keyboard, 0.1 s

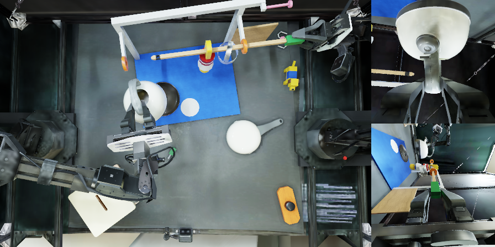R 277 644 269, -99 -1 -15, 0 -100 1, 20. L -129 635 86, -13 45 88, -98 8 -19, 19. Camera 870, -1 100 6, 100 1 0

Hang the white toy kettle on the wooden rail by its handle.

R> x12 L> d1 r1 w4 j1 x12
